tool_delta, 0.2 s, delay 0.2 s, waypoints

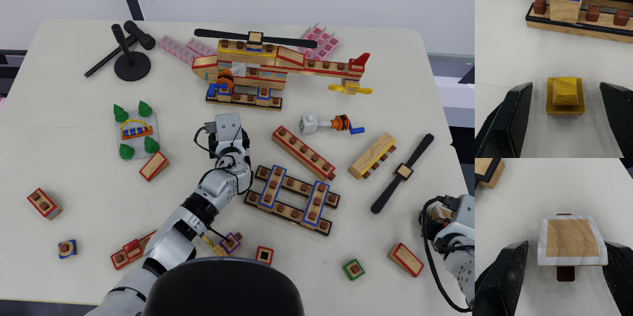R 417 672 166, 26 73 63, 92 1 -39, 55. L -24 669 374, -9 51 86, 100 1 10, 54. Camera 700, 0 91 42, 100 0 0

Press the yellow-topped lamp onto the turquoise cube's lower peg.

R497502509498501500501 L491499509500500500501
